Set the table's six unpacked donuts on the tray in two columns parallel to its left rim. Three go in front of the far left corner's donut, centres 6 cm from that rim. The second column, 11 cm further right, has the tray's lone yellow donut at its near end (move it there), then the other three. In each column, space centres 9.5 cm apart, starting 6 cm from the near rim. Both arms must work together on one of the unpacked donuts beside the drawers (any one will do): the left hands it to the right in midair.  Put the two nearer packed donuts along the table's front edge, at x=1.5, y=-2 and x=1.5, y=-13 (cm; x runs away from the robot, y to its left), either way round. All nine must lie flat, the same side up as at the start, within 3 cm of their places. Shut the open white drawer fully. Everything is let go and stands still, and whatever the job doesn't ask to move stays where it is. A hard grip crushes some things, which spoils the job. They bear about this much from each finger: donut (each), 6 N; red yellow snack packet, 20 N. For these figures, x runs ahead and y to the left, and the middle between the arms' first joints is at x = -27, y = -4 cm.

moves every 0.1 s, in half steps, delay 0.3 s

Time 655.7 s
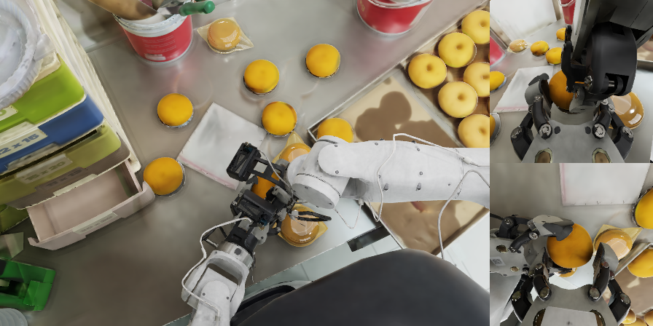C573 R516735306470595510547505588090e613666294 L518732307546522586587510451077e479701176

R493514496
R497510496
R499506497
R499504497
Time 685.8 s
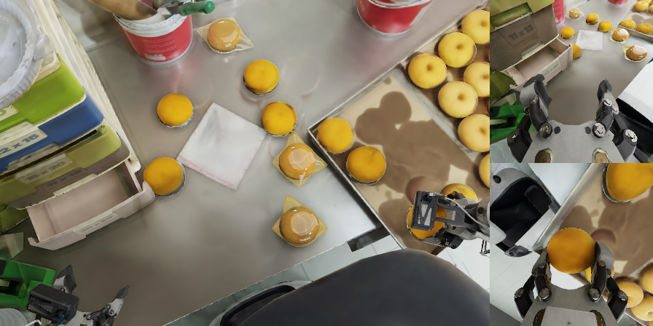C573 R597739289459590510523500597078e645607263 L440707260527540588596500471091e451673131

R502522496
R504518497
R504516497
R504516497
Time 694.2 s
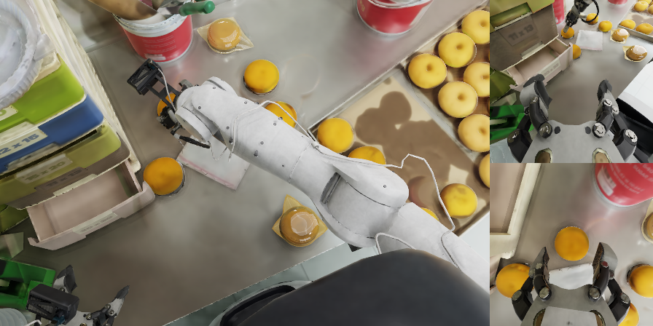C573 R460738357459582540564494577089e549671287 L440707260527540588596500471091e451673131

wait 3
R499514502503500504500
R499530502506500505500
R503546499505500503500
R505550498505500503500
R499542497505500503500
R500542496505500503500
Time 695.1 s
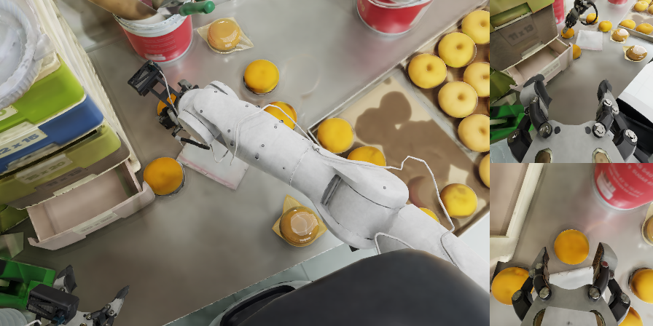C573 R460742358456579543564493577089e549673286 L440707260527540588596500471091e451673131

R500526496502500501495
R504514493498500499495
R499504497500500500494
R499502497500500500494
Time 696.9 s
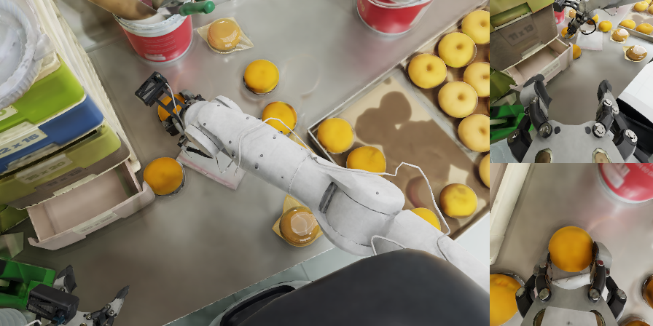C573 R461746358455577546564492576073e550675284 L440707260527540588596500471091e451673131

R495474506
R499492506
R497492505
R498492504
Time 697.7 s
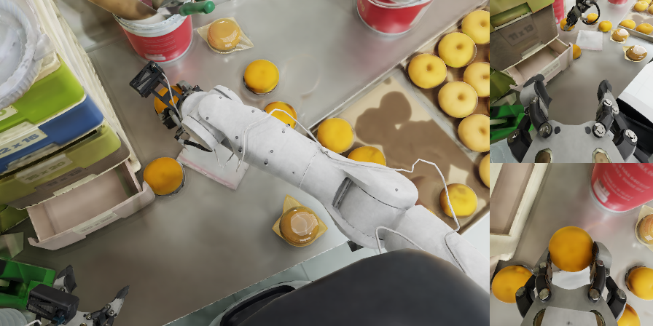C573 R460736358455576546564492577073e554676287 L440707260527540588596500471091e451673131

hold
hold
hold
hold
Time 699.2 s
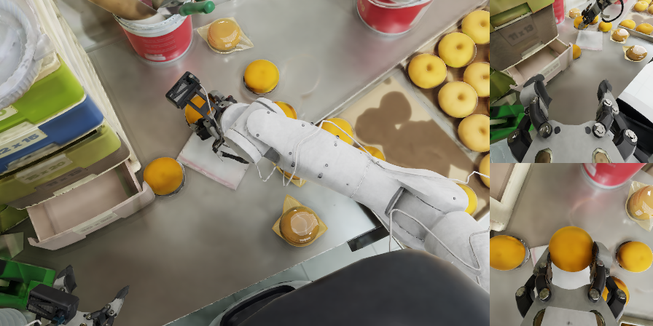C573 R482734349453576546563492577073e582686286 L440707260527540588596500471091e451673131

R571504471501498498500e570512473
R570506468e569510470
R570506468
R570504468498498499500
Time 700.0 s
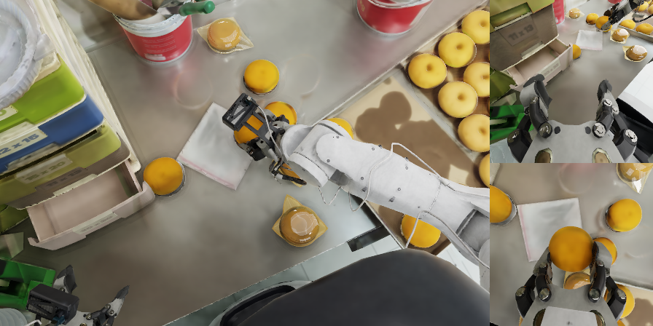C573 R509734338452576544561492579073e611686278 L440707260527540588596500471091e451673131

R572502469
R572504469501498498500
R570504468e565462466
R571506467499498497500e562456467
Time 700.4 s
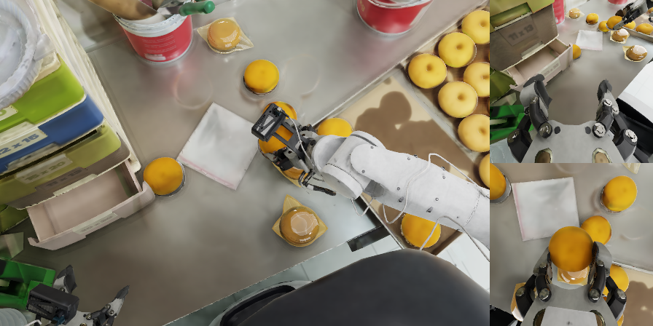C573 R523734333452576544560493579073e625681273 L440707260527540588596500471091e451673131

R571504467
R573504467
R573504467499496497500
R571506467
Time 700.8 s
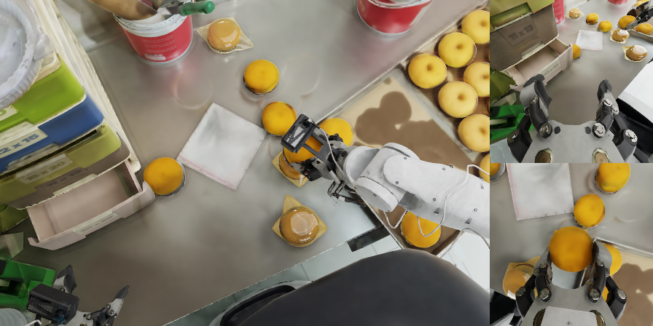C573 R536734327451575544560492580073e637670267 L440707260527540588596500471091e451673131

R572506465
R572506465
R575508464498496495500
R575510464498496495500
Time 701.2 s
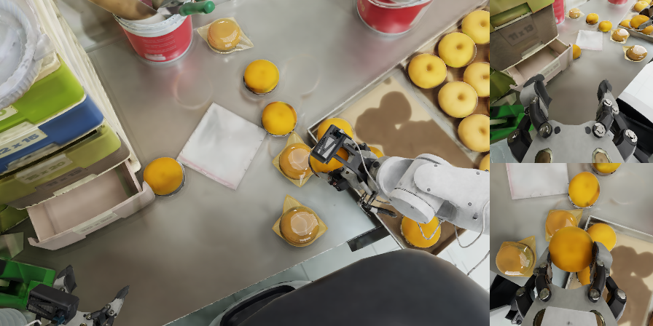C573 R550733322450575544559493580073e646651267 L440707260527540588596500471091e451673131

R575512462496496494500
R575510462496496494500e469408522
R575504467e470424514
R575506464
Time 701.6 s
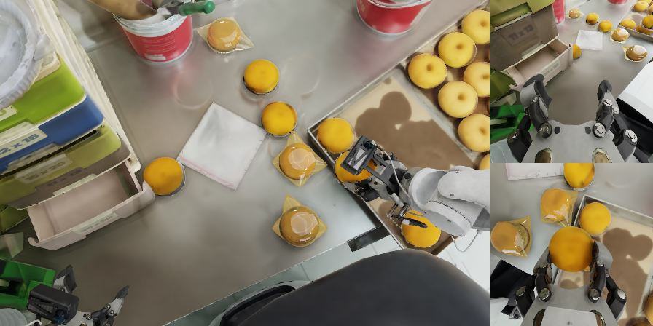C573 R563733316449575542558493581073e645626273 L440707260527540588596500471091e451673131

R571508467
R566510471499498497500
R551528479
R536540487
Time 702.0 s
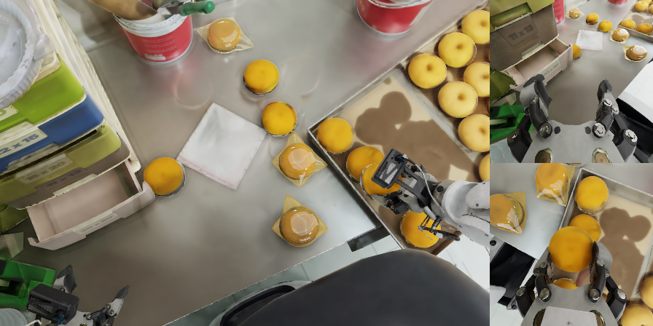C573 R577733310449576542557493582073e641614276 L440707260527540588596500471091e451673131

R522538487
R513532491
R505530494
R502526496
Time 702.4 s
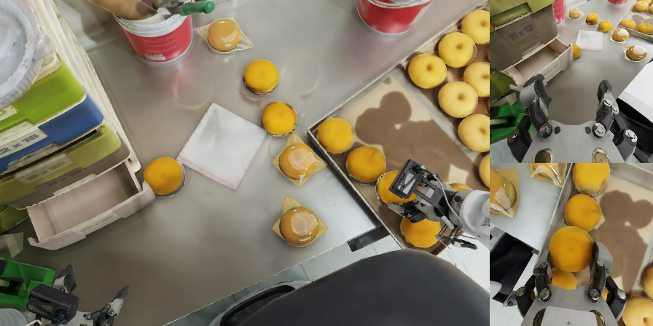C573 R584739308450576541556492583073e641615276 L440707260527540588596500471091e451673131

R504520497
R504516497
R504516497
R504516497
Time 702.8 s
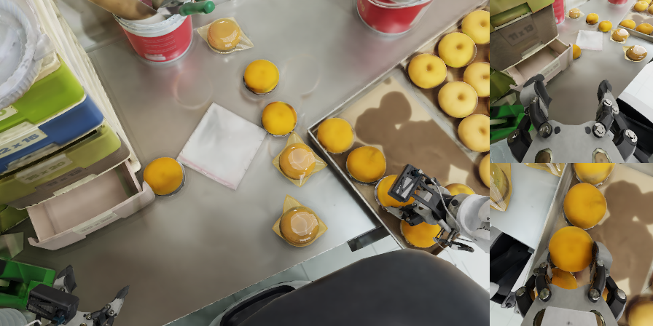C573 R584743307450576541556492583073e643620275 L440707260527540588596500471091e451673131

R504516497
R504514497
R504508497500500500511
R504504497498500499511
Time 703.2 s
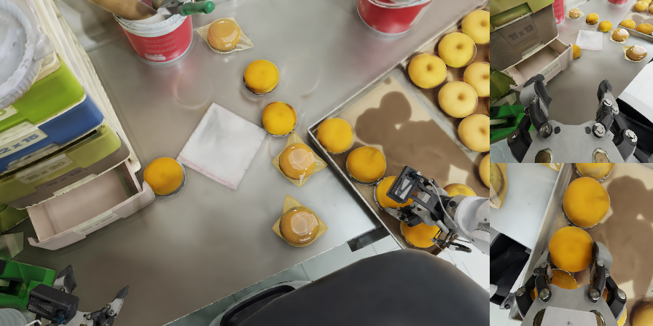C573 R584746307450576541556492583073e644623275 L440707260527540588596500471091e451673131

R502502496498500499508
R502502496
R502502496
R502502496
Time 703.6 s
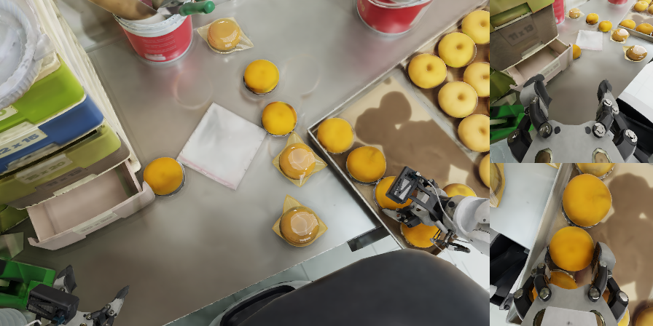C573 R585747307450576541556492582083e644623275 L440707260527540588596500471091e451673131

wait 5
R500464500
R500428500
R494420508
R490430511
R475452528
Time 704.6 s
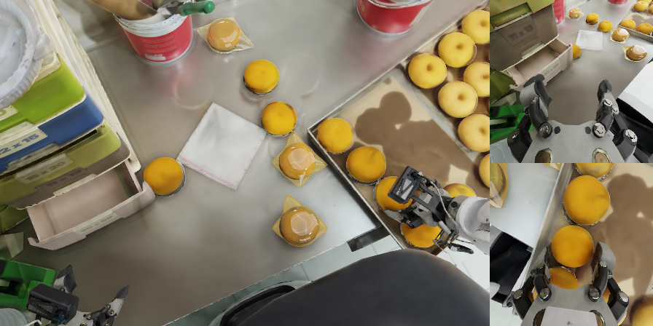C573 R585740307450576541556493582083e642617275 L440707260527540588596500471091e451673131

R461470541499502497500
R447484551
R441490555499500502500
R445496555
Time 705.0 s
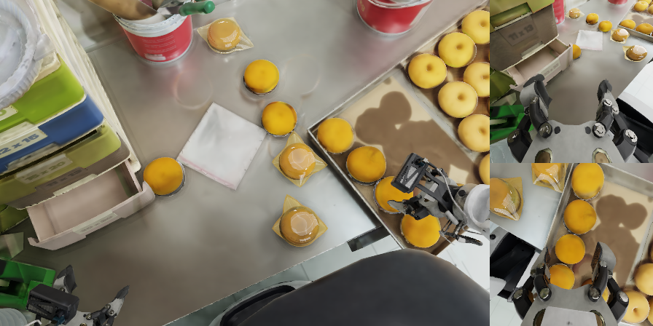C573 R581731311452578540557493582083e638608276 L440707260527540588596500471091e451673131

R447496556500502500500
R446498553498504499500
R445496555
R447496556499502502500
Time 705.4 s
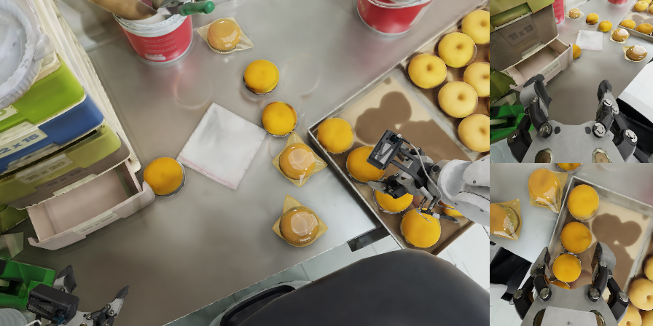C573 R571730321453579539557493582083e640615276 L440707260527540588596500471091e451673131

R451498551497504501500e510582503
R469498534e495538513
R468504533497504501505
R458506543496502498505
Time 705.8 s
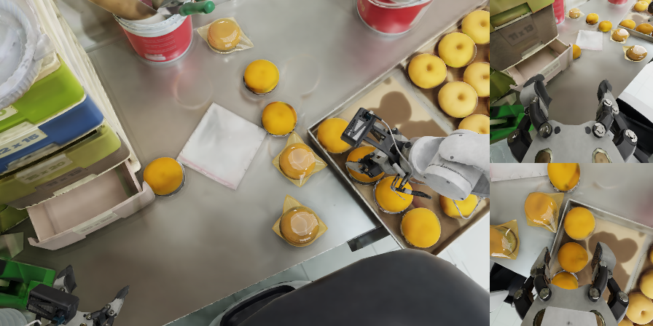C573 R560730332455580539558494581083e641626279 L440707260527540588596500471091e451673131

R449502551
R452504550499500497500
R450502553497502496500
R449500552
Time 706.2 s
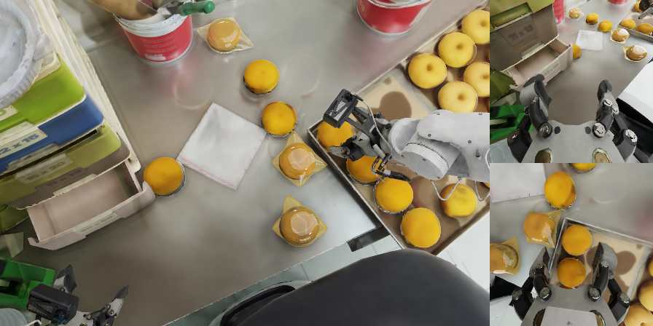C573 R552730339455581538560495580088e633626288 L440707260527540588596500471091e451673131

R449500552499502497500
R449502552
R446500553498502499500
R449500552496502498500
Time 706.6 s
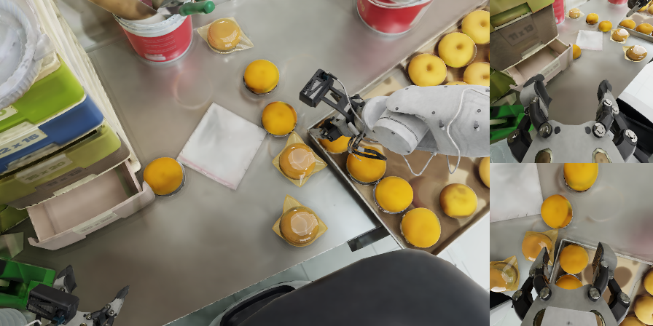C573 R542731350458583537561495579088e619624298 L440707260527540588596500471091e451673131

R449500552
R449500555499502497500
R450500553497504496500
R448498554
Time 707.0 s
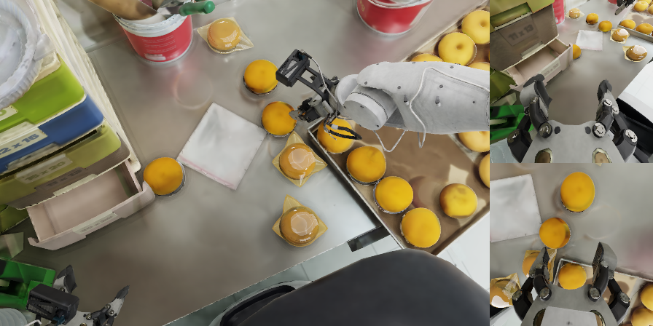C573 R531731360459584536561496579088e606626303 L440707260527540588596500471091e451673131

R448500554498502499505
R451500551498504499505
R468498533
R475502528
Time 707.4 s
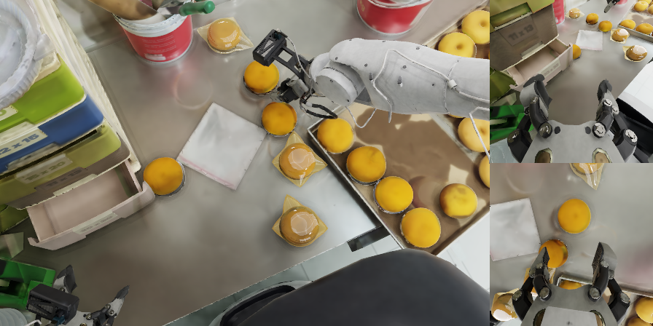C573 R521731370462586534563497578090e594629307 L440707260527540588596500471091e451673131

R475508528498502499500e448512500
R472506528e445512499
R487502520
R498512513
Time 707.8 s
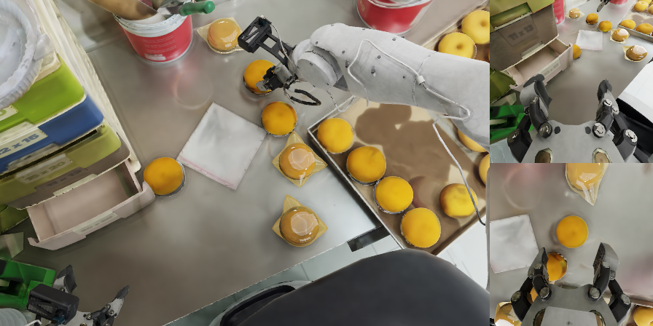C573 R514732376462586534564498577092e585632308 L440707260527540588596500471091e451673131

R498518508
R495518504
R495512506e475506496
R495510506e475502496
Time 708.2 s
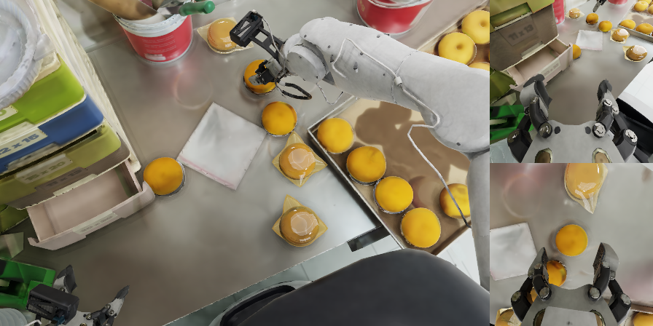C573 R512734379463586535564497577092e578634307 L440707260527540588596500471091e451673131

R500508509
R499506511
R497510505
R498506504
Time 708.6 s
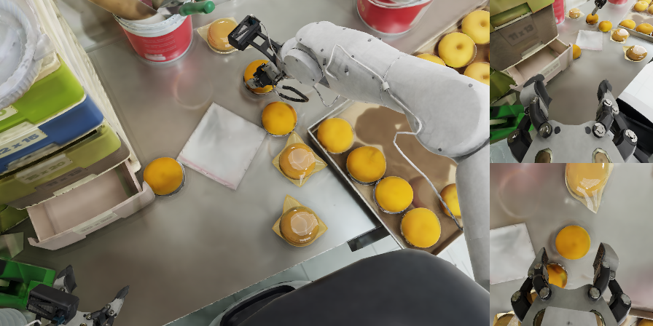C573 R511737380463586535564497577092e575636307 L440707260527540588596500471091e451673131

hold
hold
hold
hold
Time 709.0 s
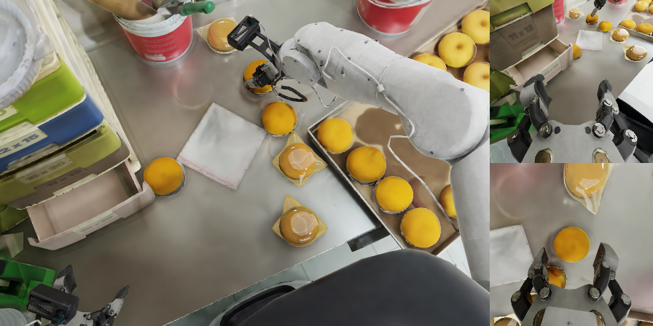C573 R511738380463586535564497577092e573638307 L440707260527540588596500471091e451673131

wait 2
R500516500
R500530500
R502540496
R501540498
R500538500
R503538499
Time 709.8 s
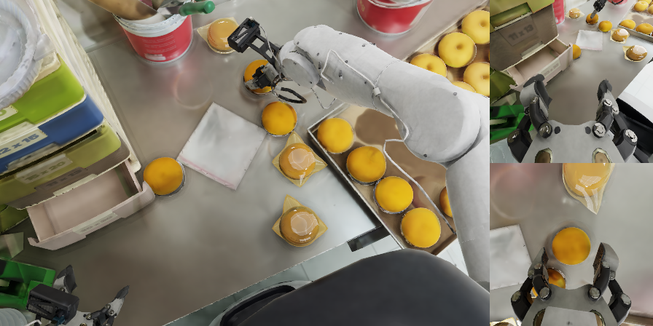C573 R511743380463586535564497577092e571641306 L440707260527540588596500471091e451673131

R507522504501498494495
R512508504502496492495
R506500505502498496494
R503498504500500500494
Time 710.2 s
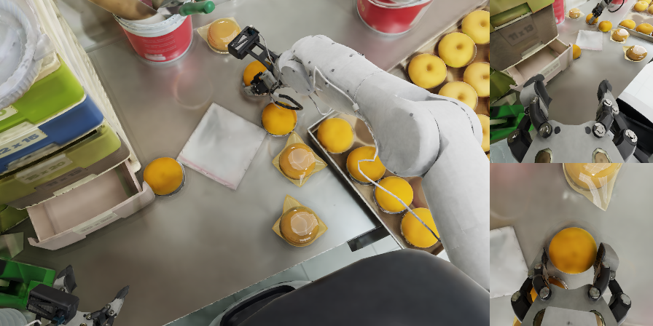C573 R510749379462586534565499576091e564645304 L440707260527540588596500471091e451673131

R501498503500500500494
R503500504501500498494
R502500501501500498494
R500498500500500500495e508500502
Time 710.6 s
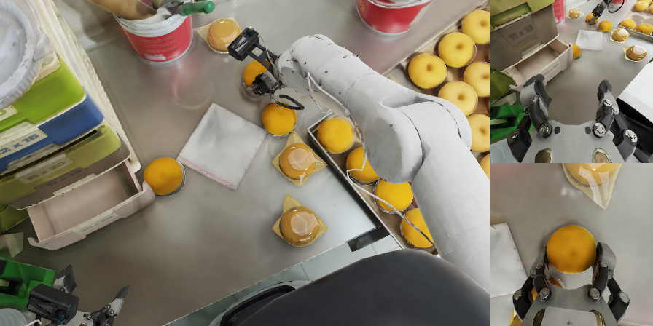C573 R511749380463586534564498577084e561645303 L440707260527540588596500471091e451673131

Re510500503
hold
hold
hold
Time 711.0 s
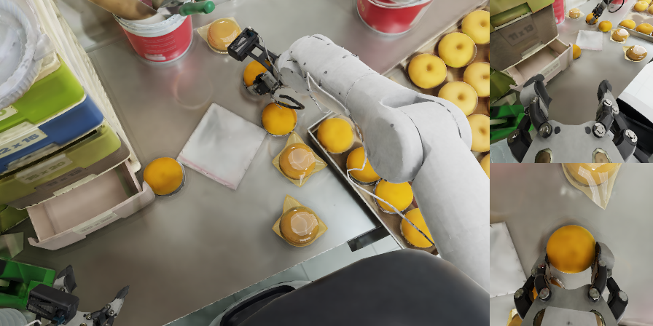C573 R511749380463586534564497577080e562645303 L440707260527540588596500471091e451673131

R500480500
R500460500
R499432506
R499420506
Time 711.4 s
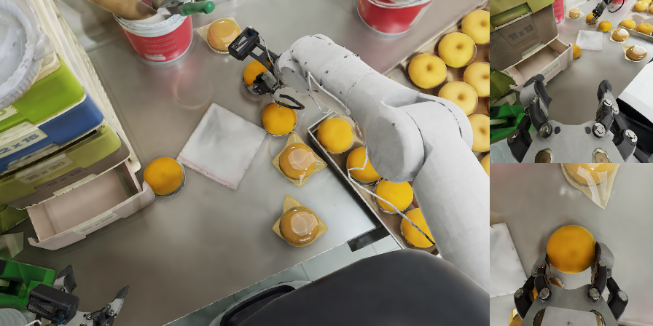C573 R511749379463587533564498577079e562642304 L440707260527540588596500471091e451673131

R501446507
R502480505
R504502500
R504502502
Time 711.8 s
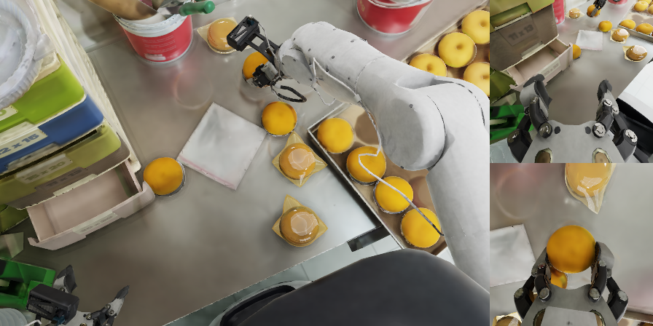C573 R510736380463586534564498577079e563633305 L440707260527540588596500471091e451673131

R504502502
hold
hold
hold
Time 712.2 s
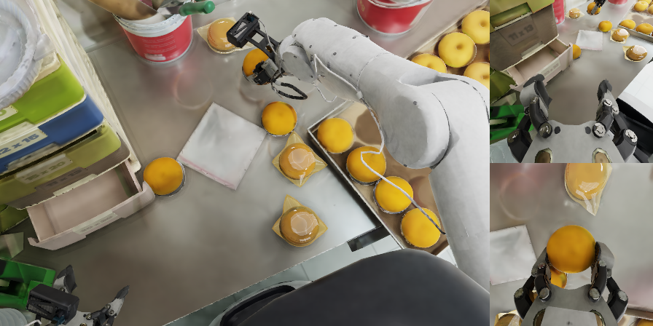C573 R511736380463587534564497577079e564631305 L440707260527540588596500471091e451673131

hold
R525498486500498500500
R549498469500494500500
R565496466500494500500
R563494465500494500500
R564496463500494500500
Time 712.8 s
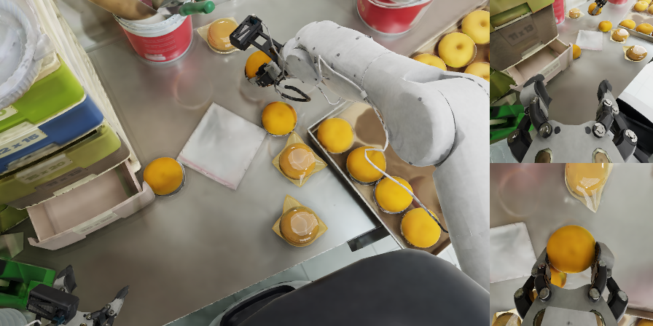C573 R516737377462586533563497578079e566628305 L440707260527540588596500471091e451673131

R564496463498494499500
R564496463498494499500
R561494464500494500500
R564496463500494500500e551472497
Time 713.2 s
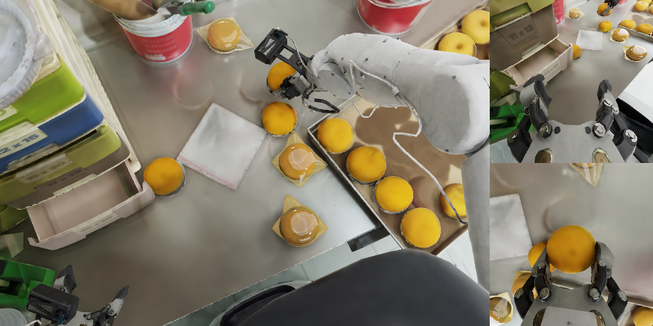C573 R528736369461586531559497581079e574619305 L440707260527540588596500471091e451673131

R564496463500494500500e554476496
R561494464499496502500
R561494464500494500500
R564496463500494500500
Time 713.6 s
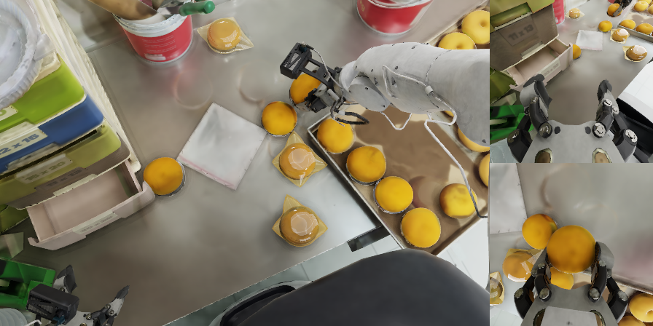C573 R541736362459586530554497584079e582614304 L440707260527540588596500471091e451673131

R562496462498494499500
R562496462498494499500
R561496464499496502500e553486489
R564498463499496502500e556488486
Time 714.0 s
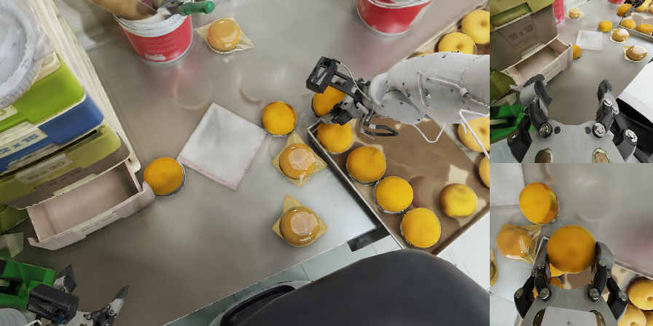C573 R553736354458587527550497587079e591610303 L440707260527540588596500471091e451673131

R563496465500496500500
R561494464500494500500
R561496464
R564498463500496500500
